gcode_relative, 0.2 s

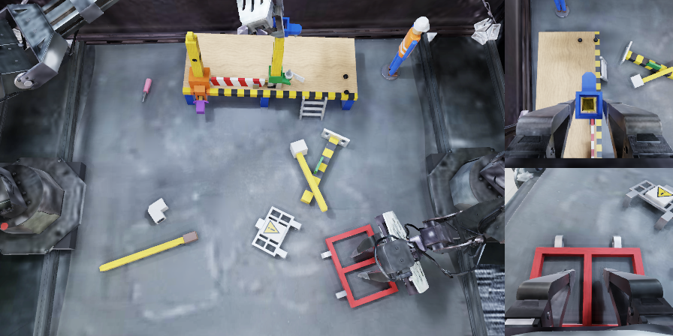R -138 -200 25, -21 69 -69, 96 29 0, 31. L 259 -42 257, -4 -49 -87, -100 7 0, 27. Camera -177 20 787, 31 -1 -95, -3 -100 0

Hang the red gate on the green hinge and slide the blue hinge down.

T1 G91 G1 X-1.4 Y4.1 Z-3.8 A0.0 B0.0 C0.0 S30.2
T2 G91 G1 X0.0 Y0.0 Z0.0 A0.0 B0.0 C0.0 S0.0
